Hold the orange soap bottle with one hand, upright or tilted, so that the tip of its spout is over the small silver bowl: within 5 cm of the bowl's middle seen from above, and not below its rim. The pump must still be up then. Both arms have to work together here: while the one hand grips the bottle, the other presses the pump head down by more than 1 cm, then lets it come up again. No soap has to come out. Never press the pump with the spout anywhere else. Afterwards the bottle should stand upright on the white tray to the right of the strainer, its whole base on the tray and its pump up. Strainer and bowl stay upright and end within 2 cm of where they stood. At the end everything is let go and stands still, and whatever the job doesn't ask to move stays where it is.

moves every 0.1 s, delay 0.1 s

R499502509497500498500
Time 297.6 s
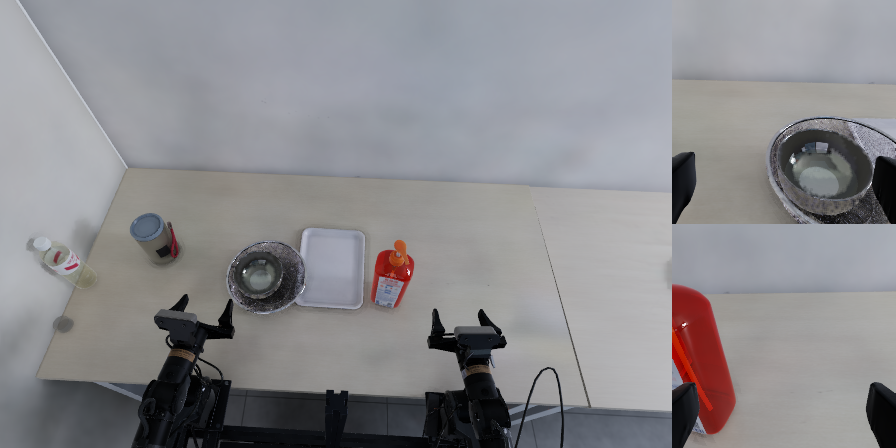C557 R574714330498526597600505500100 L432712336513523596599497487100

R498503517493499497500
R496505528492498495500
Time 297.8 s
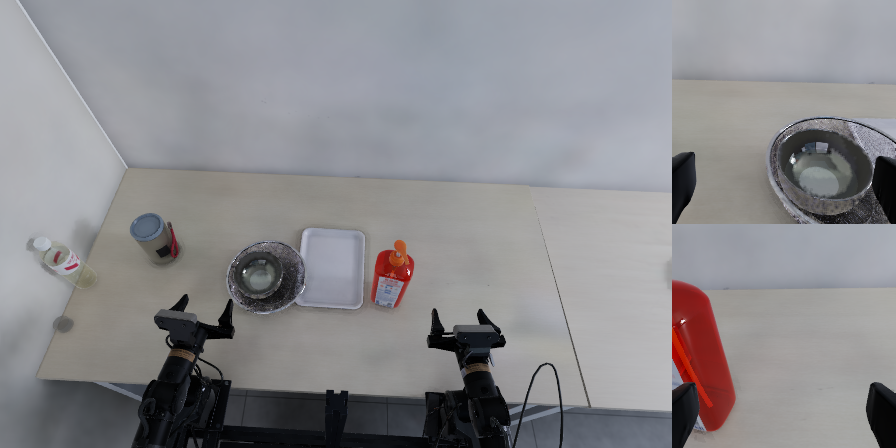C557 R574715331498529596600504501100 L432712336513523596599497487100

R496504535493498494500
R495506539495495493500
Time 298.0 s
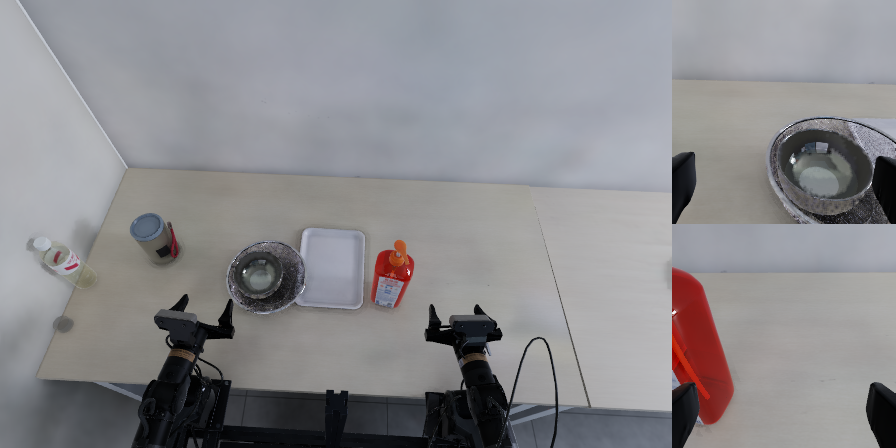C557 R573718335498536593600503501100 L432712336513523596599497487100

R495509540496491493500
R497505533500490493500
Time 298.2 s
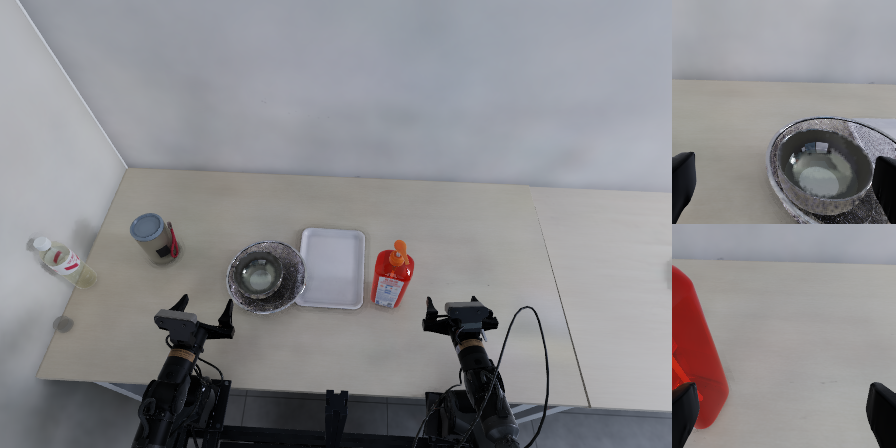C557 R573720341498541591600499503100 L432712336513523596599497487100

R493506520499487499500
R489511515497481500500
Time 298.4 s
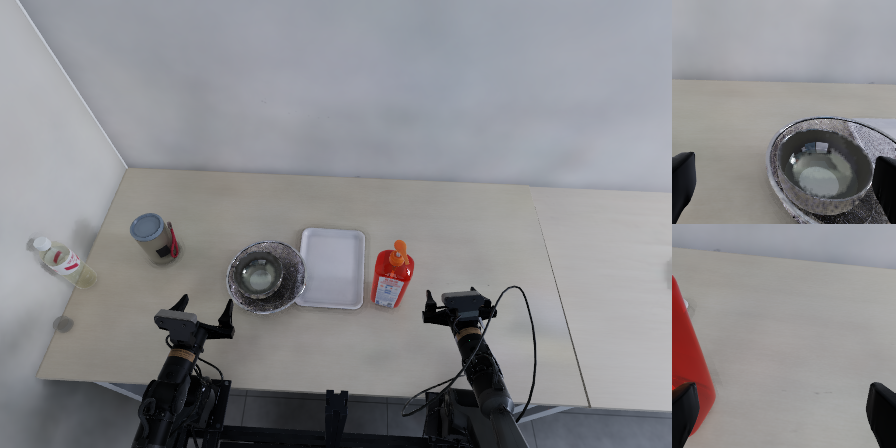C557 R574721346496542590600494507100 L432712336513523596599497487100

R486515509496477501500
R487514507497474501500
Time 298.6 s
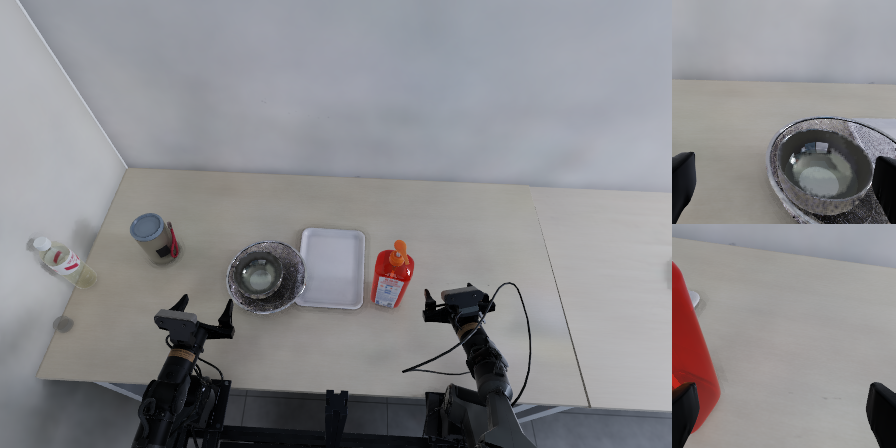C557 R573724348488545588599495516100 L432712336513523596599497487100

R485511502499473502500
R483510499500472502500
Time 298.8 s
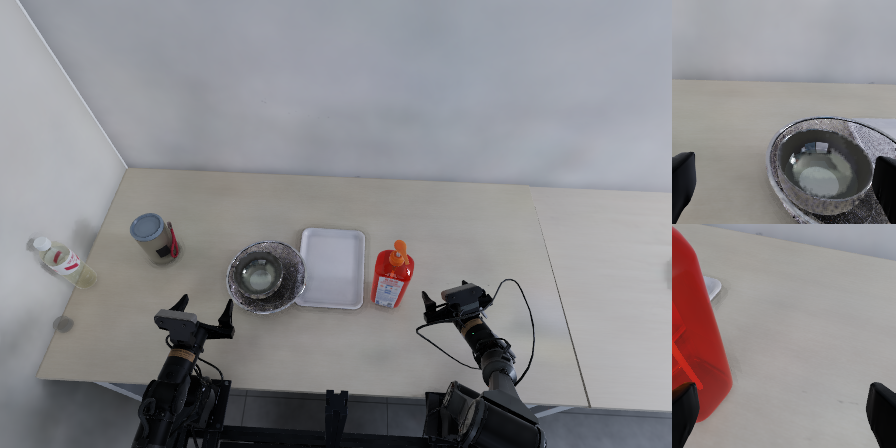C557 R571727349475547585596498529100 L432712336513523596599497487100

R482510497501474502500
R482507497502477502500
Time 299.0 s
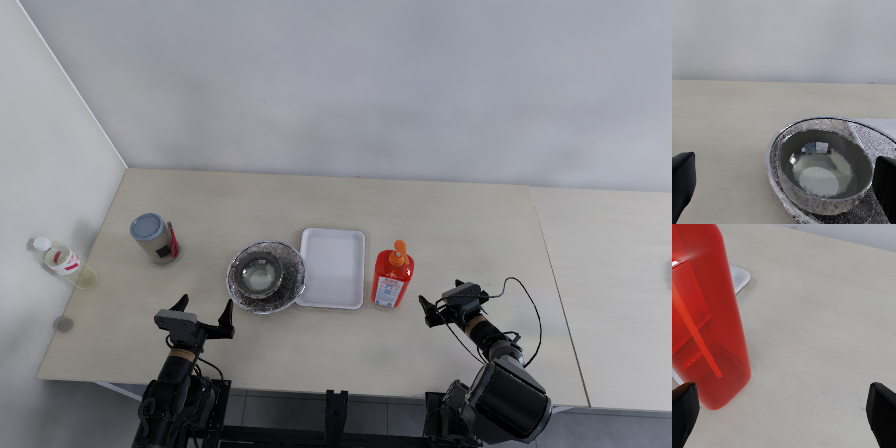C557 R568729349462548579590500543100 L432712336513523596599497487100

R485506497502481501500
R488504498502485501500
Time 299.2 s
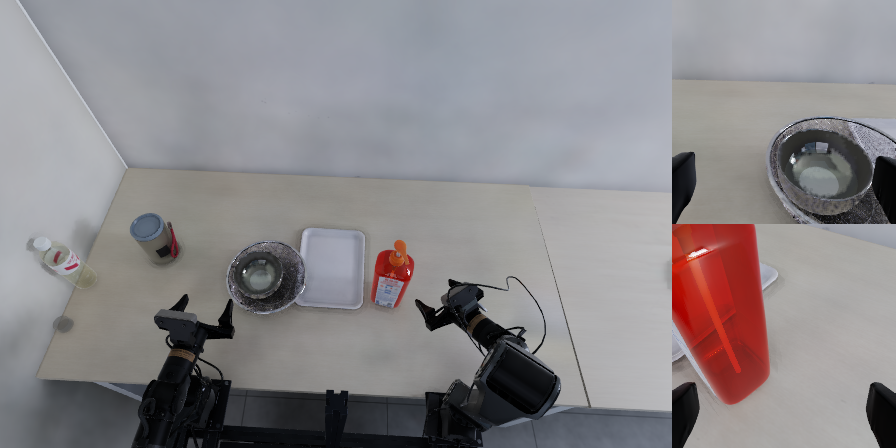C557 R566731349452547574584501554100 L432712336513523596599497487100

R490504499502488501500
R491503499502489501500
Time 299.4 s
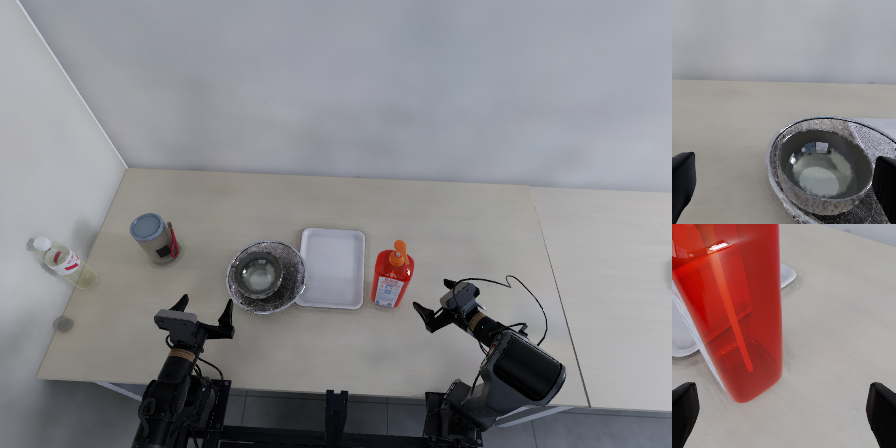C557 R564732349446546571580502560100 L432712336513523596599497487100

R491503499502489501500
R490503498502489501500
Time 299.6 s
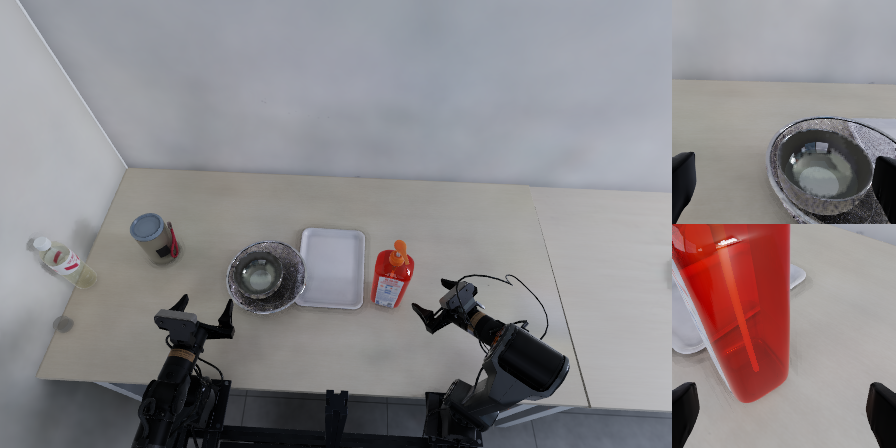C557 R563733349443546568577502564100 L432712336513523596599497487100

R491502498502491501500
R494501498501494501500
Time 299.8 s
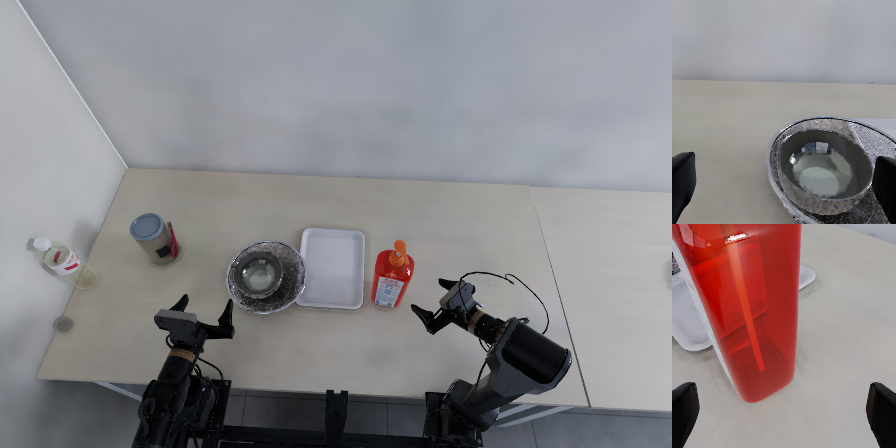C557 R562733349439545565574502567100 L432712336513523596599497487100

R496500499501496500500
R497499499
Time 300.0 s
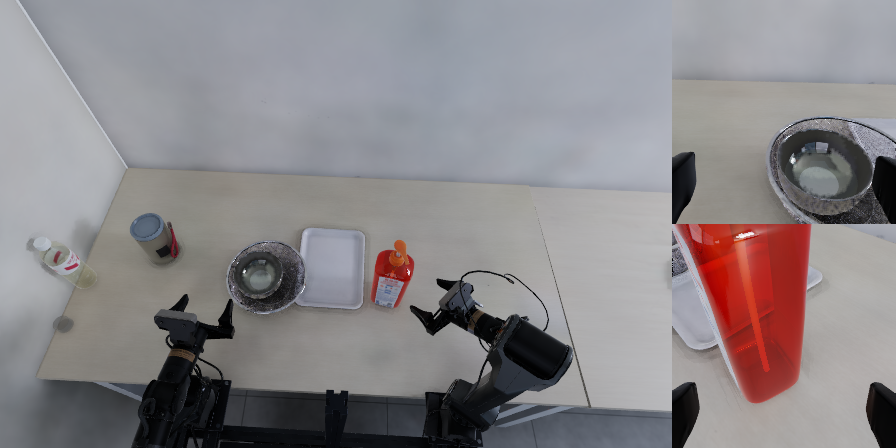C557 R561734348438545564572502569100 L432712336513523596599497487100

R498499500
hold
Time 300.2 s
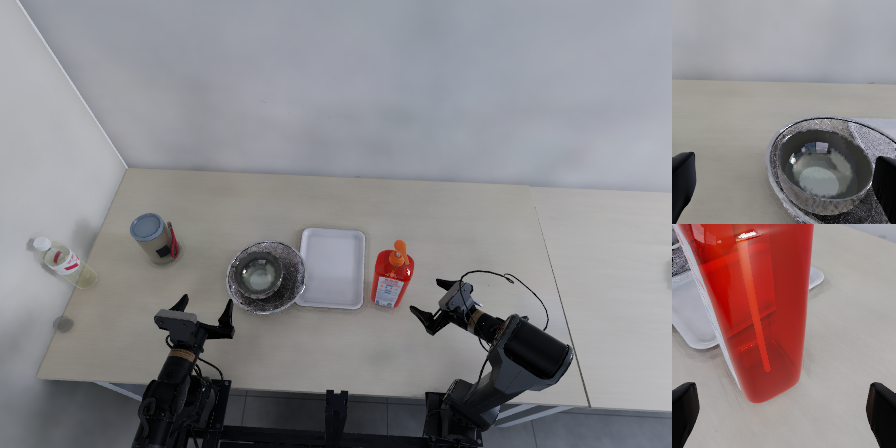C557 R561734348437545564572502569100 L432712336513523596599497487100

hold
hold
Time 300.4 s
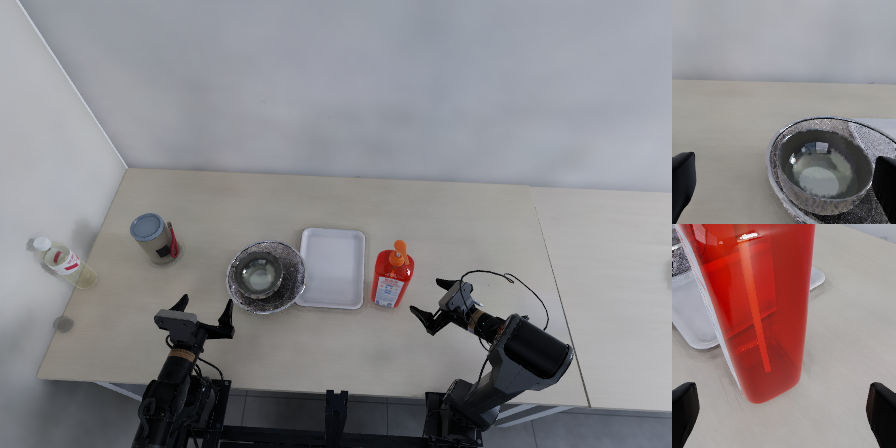C557 R561733349437545563571502570100 L432712336513523596599497487100

hold
hold
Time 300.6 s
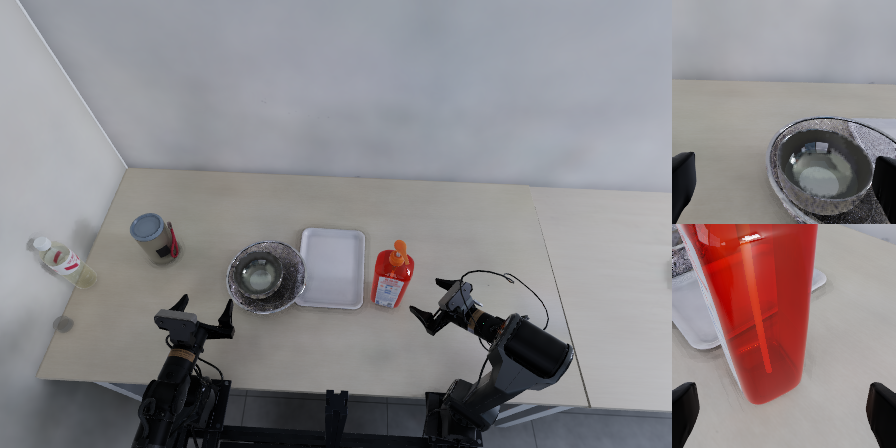C557 R561733348436544563571501570100 L432712336513523596599497487100

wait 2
R492500503500496501500
R484499507501492501500
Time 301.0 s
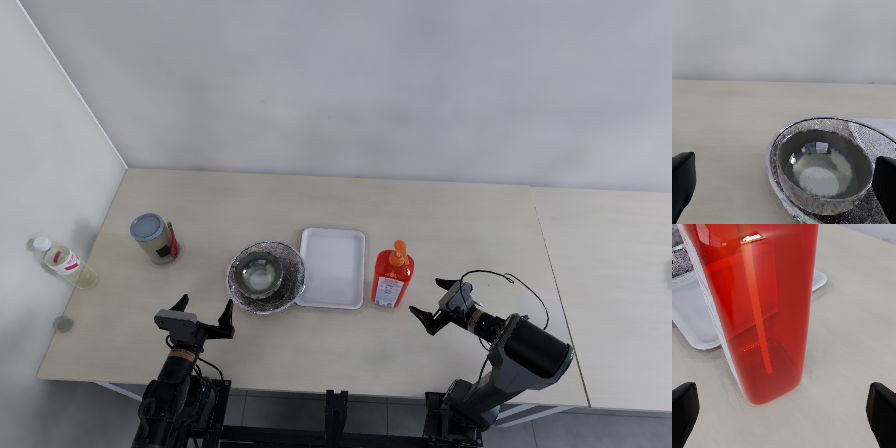C557 R560733349436544563570501571100 L432712336513523596599497487100

R477499511501488501500
R474498514501487502500
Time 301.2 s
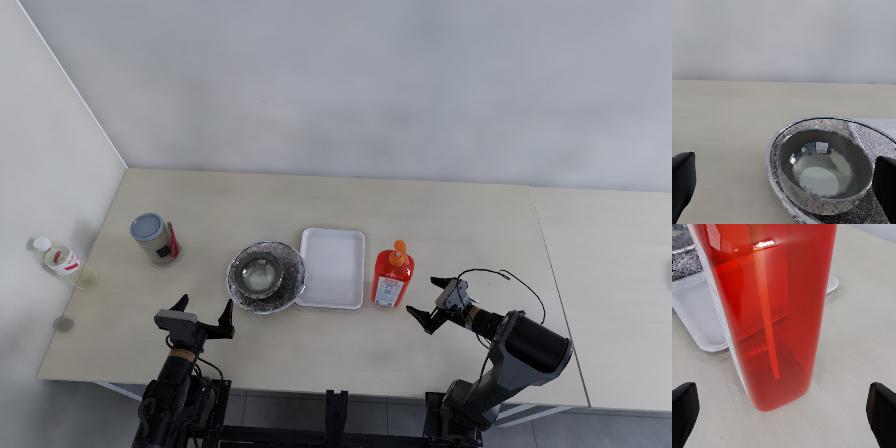C557 R557734349432544558565501576100 L432712336513523596599497487100

R473500516501487502500
R472501517500487502500
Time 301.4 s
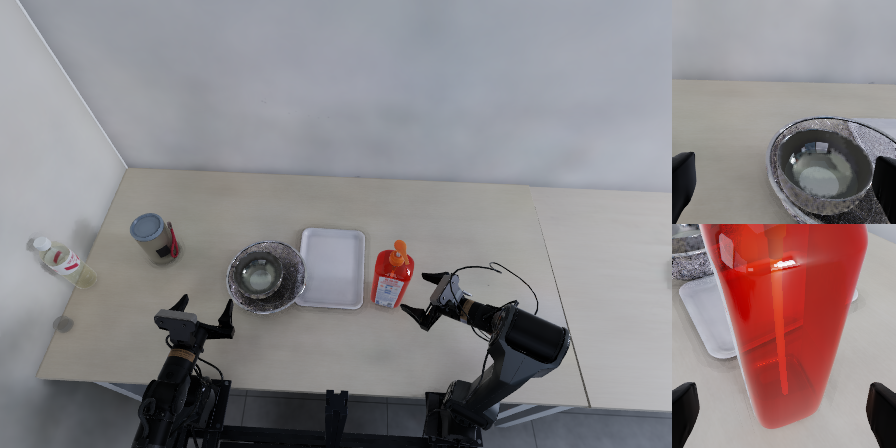C557 R553734352426543552558500582100 L432712336513523596599497487100

R473502516500492503500
R475502515501496504500
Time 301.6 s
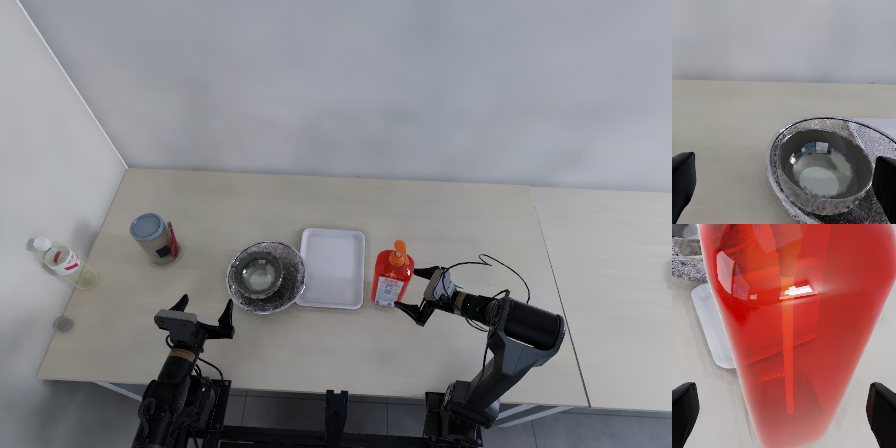C557 R548734354422542546551500586100 L432712336513523596599497487100

R481500513501501505500
R486499512501504504500
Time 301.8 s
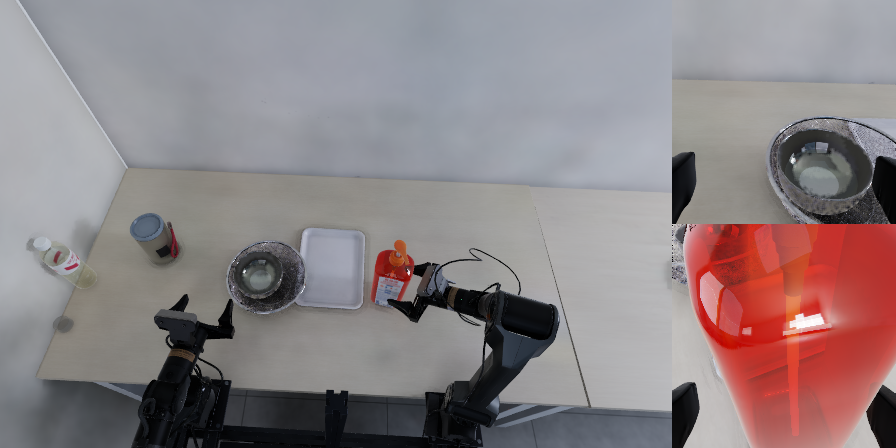C557 R543735356420541543548501588100 L432712336513523596599497487100

R491498509501503503500
R495498507501501501500
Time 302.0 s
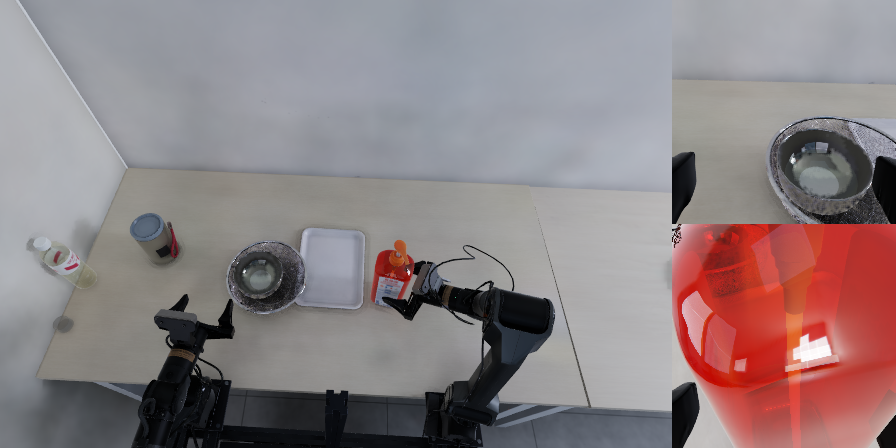C557 R541735358419539544548502587100 L432712336513523596599497487100

R498499504500500501460
R500499504500501501460
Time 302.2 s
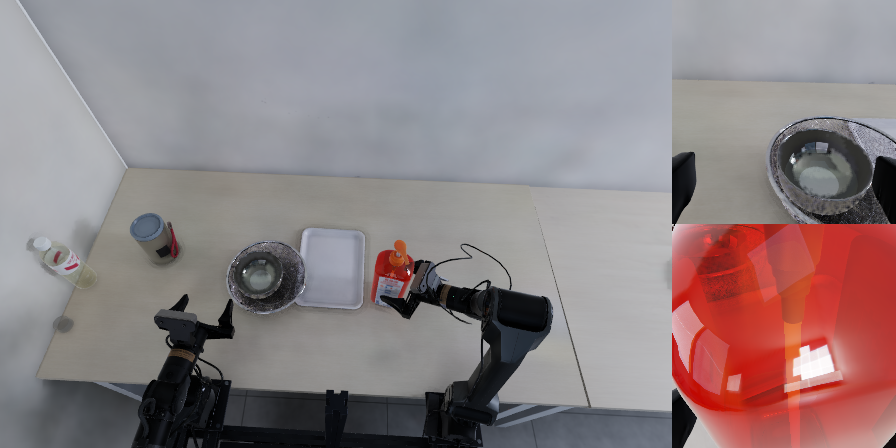C557 R540735359419538544548502587093 L432712336513523596599497487100

R501500502500501501460
R500500501500501500460
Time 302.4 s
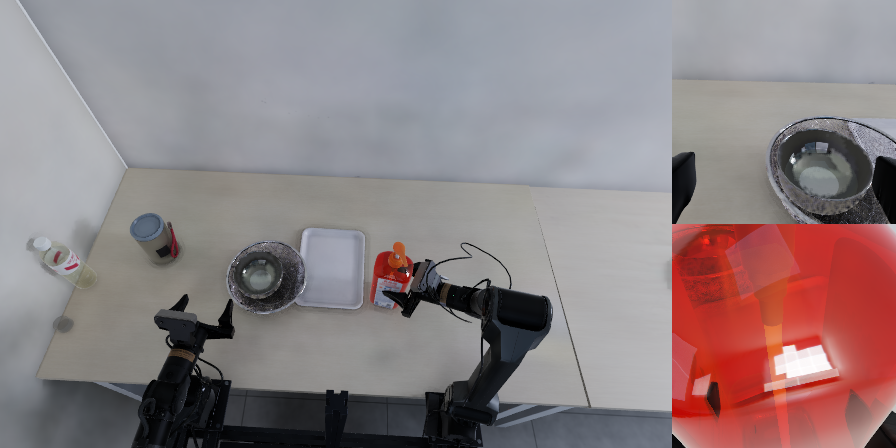C557 R540735359419538544548501588074 L432712336513523596599497487100

R500500501500501500460
R501500501500501500460
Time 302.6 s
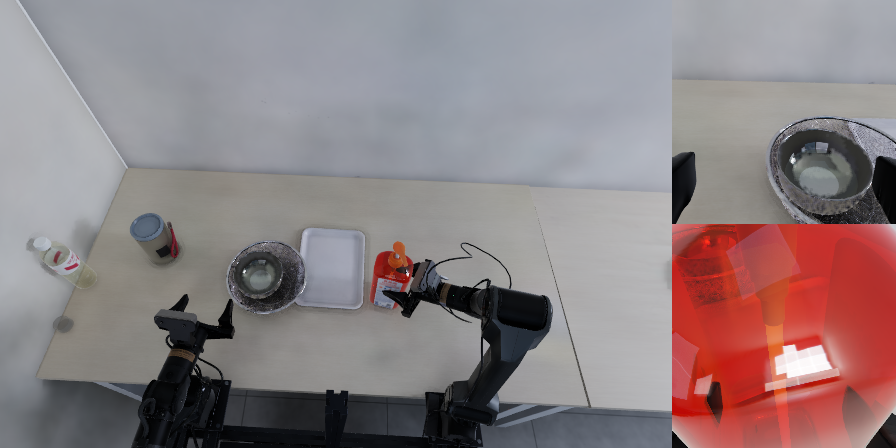C557 R540735359419538544548501588072 L432712336513523596599497487100

R501500501500501500460
R500489501
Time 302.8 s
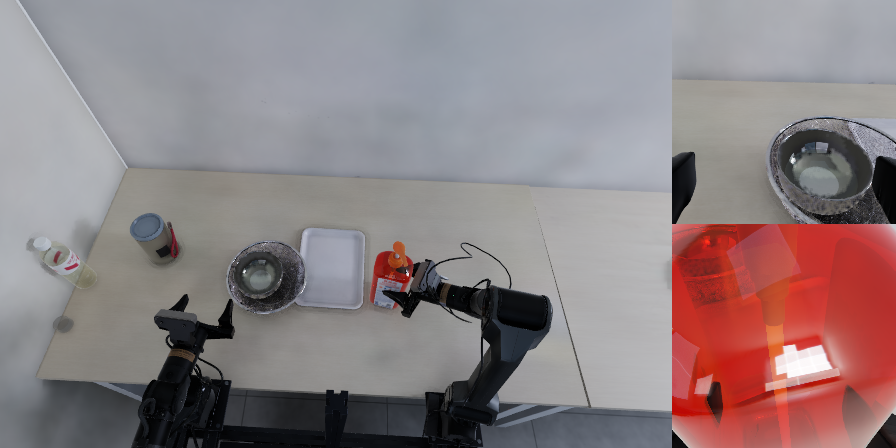C557 R540735359419538544548501588072 L432712336513523596599497487100

R499478501
R493462502
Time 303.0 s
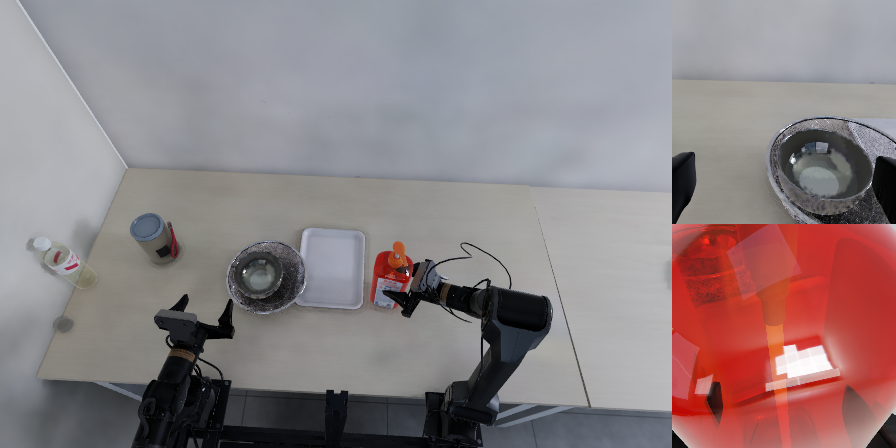C557 R540734359419539545549501587072 L432712336513523596599497487100

R485446503501500503490
R476437505502499504490
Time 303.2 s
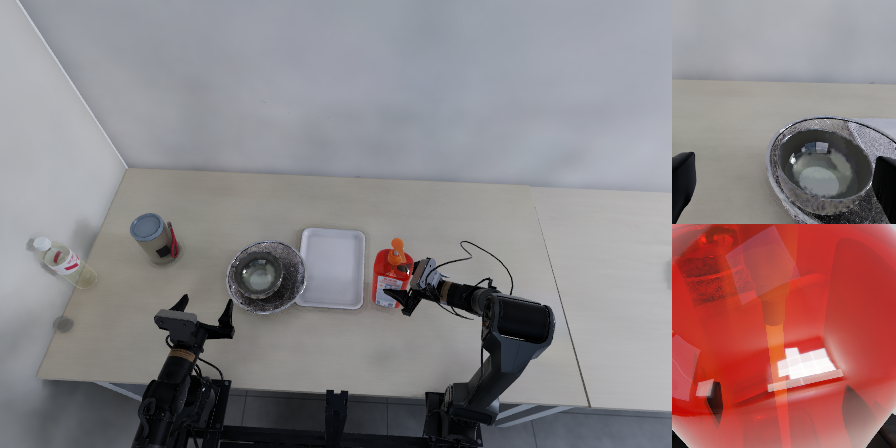C557 R540730359421541545550502587072 L432712336513523596599497487100

R472435506503499505490
R471436506503500505490
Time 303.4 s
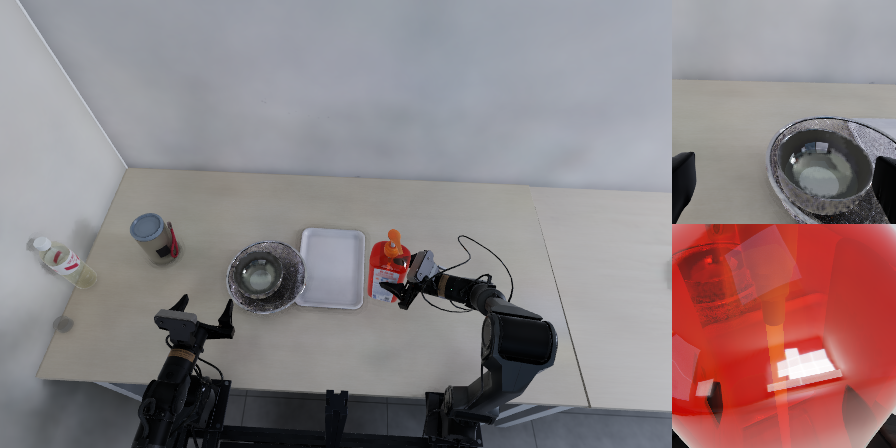C557 R536722360420540544549502587072 L432712336513523596599497487100

R471437507503500504490
R480453505502501503490
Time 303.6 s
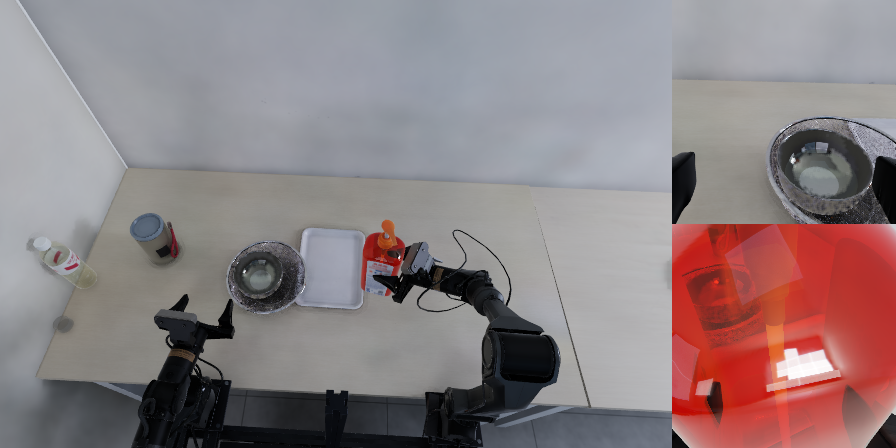C557 R531714361419539544549502587072 L432712336513523596599497487100

R490469504502501503490
R497482502502501503490
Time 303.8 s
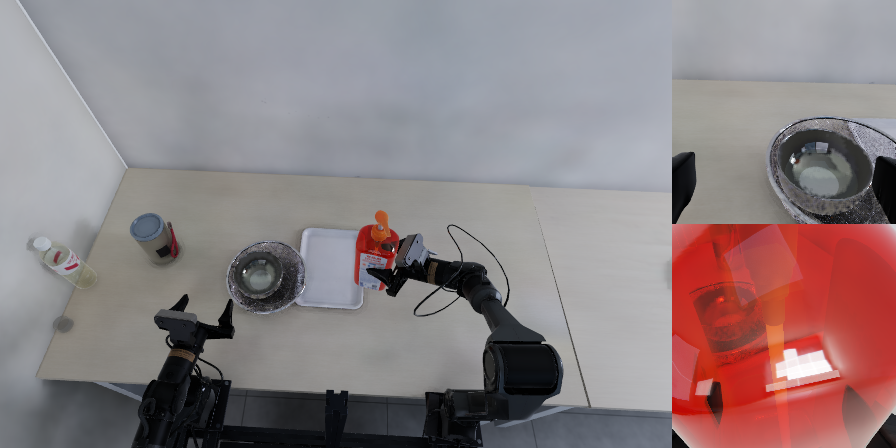C557 R527708362419539544548503587072 L432712336513523596599497487100

R500486503503501502490
R500485503503501502490
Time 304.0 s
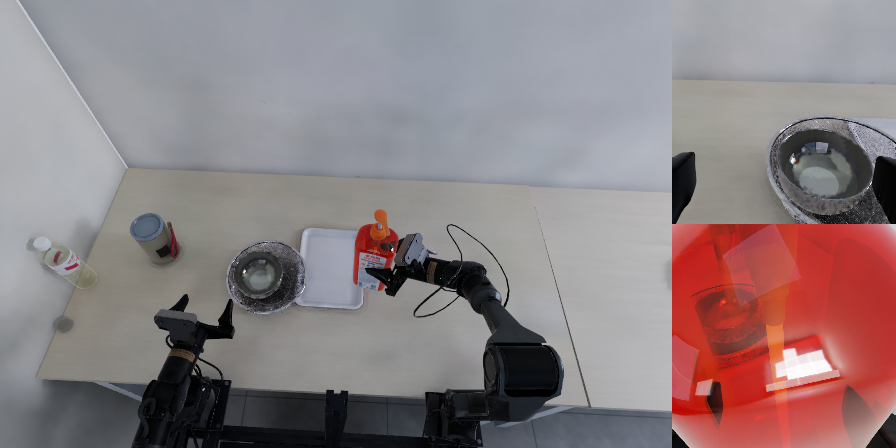C557 R527708361419539544549503587072 L432712336513523596599497487100

R500485503503501502490
R499487503503500502490
R500490503
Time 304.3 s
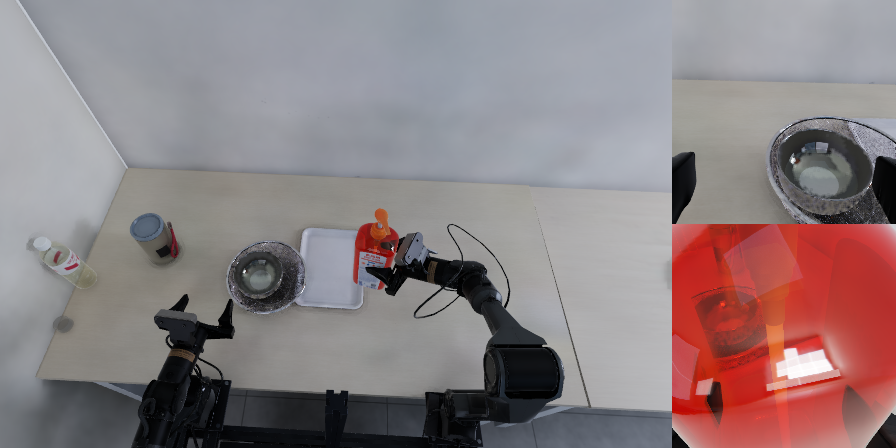C557 R527706362419538544549502587072 L432712336513523596599497487100

R500494502
R500496500
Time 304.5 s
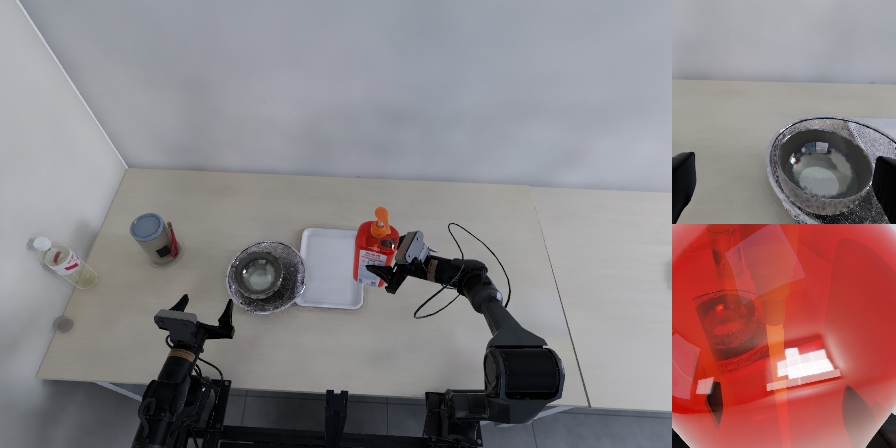C557 R527705362419537545549501587072 L432712336513523596599497487100

R499497499
hold
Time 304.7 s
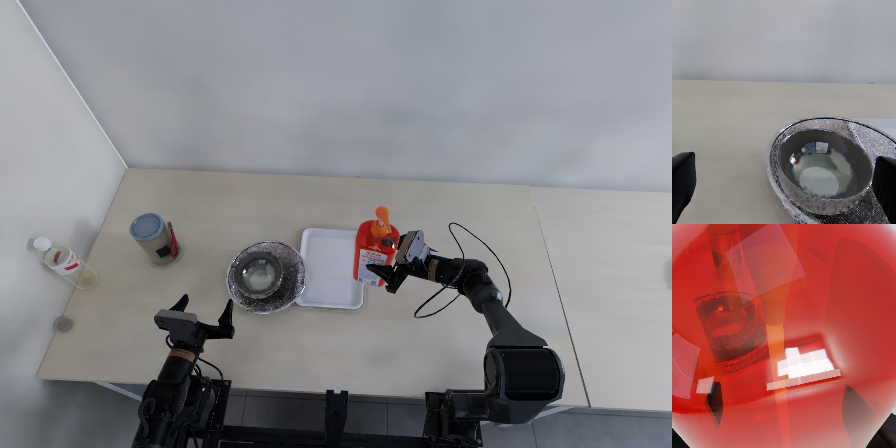C557 R527705362419537545549501587072 L432712336513523596599497487100

hold
hold
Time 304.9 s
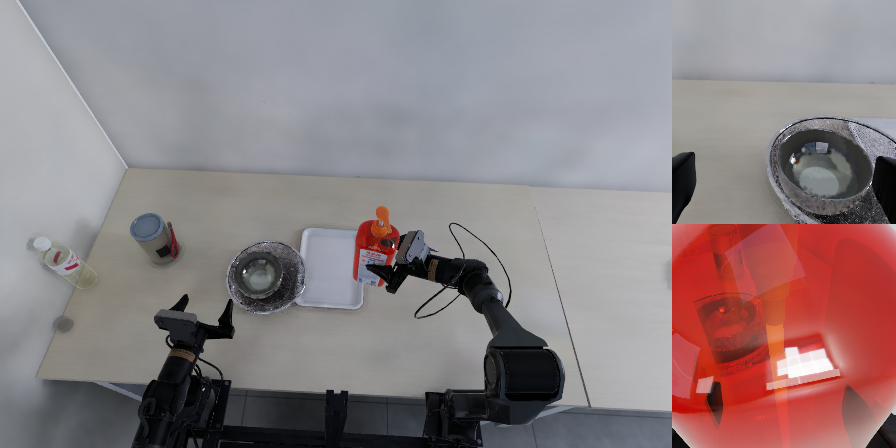C557 R527704362418536545548501587072 L432712336513523596599497487100

hold
R486500503 L501487501500500500489
R471500505 L501474503500499500489
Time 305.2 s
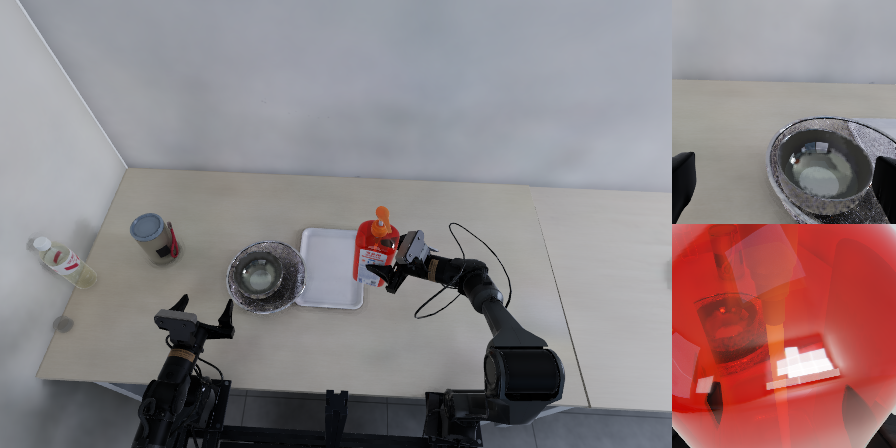C557 R527704362418536545548501587072 L432712336513523596599497487098

R460501508 L502462505500499500474
R457503509 L503458506500500500479
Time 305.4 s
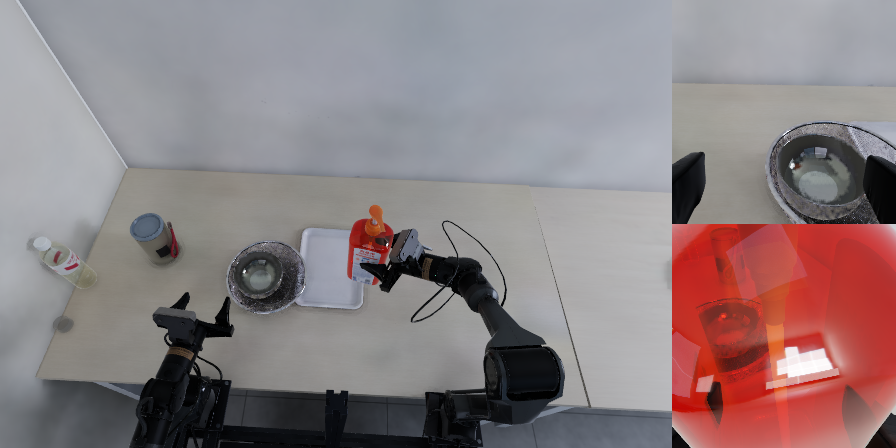C557 R522703363418535544548501588072 L432708336513523596599497487085

R458505511500501499490 L503458507499500500490
R470505509 L503470505
